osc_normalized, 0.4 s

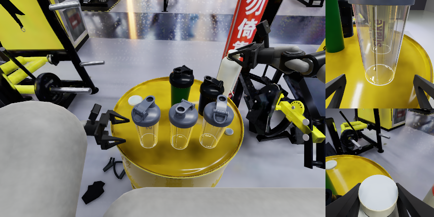R 655 -220 249, 63 73 -27, 75 -66 -1, 43. L 423 197 65, 0 -100 -9, -100 0 0, 89. Base. Camera 63 59 545, 70 0 -71, 0 -100 1

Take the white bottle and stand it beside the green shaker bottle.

[0.167, 0.146, 0.123, 0.009, -0.018, 0.002, 1.00, 0.251, 0.022, 0.144, 0.004, -0.001, 0.067, -1.00, 0.000, 0.000, 0.000]
